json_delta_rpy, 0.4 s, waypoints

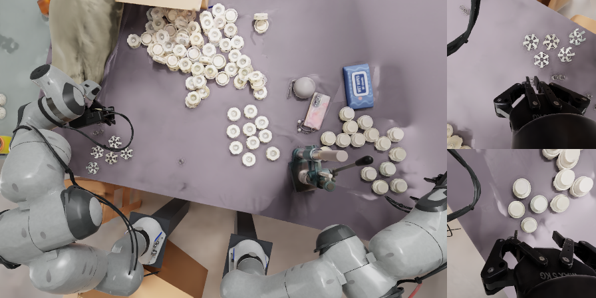R 462 -846 121, 4 9 -99, 90 -43 0, 87. L 486 486 96, -31 -14 -94, -46 89 1, 18. Camera 469 -99 1025, 0 6 -100, 19 -98 -6

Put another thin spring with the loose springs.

{"right": {"position": {"x": 0.1, "y": 0.1, "z": 0.1}, "grip": 1.00}, "left": {"position": {"x": 22.9, "y": 59.5, "z": -54.4}, "rotation": {"roll": -0.7, "pitch": 0.1, "yaw": -0.1}, "grip": 0.00}}
